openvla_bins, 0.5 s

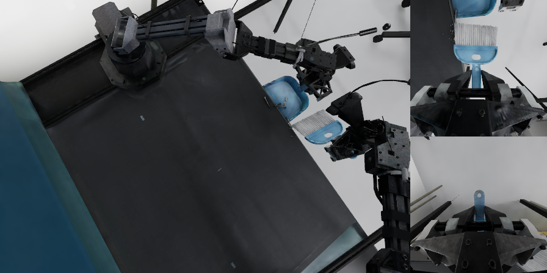R 368 -183 890, 10 11 99, 53 84 -15, 22. L 399 21 713, 3 13 99, 87 -49 3, 24. Camera 792, 0 -18 -98

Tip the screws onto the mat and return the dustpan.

128 128 128 128 128 128 0 122 128 120 128 130 141 0
